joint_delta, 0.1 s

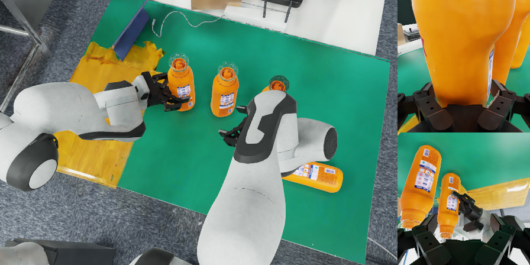R joints -38 2 20 -132 56 123 13, 532 -277 301, 28 65 -70, -92 40 0, 80. L joints -19 47 -2 -100 -132 137 109, 686 -88 118, 56 -74 -36, -80 -61 1, 79. Camera 169 -266 1223, 32 7 -95, 23 -97 0

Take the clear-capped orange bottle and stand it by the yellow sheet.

R502553492543375524519501 L503501500494483480527506
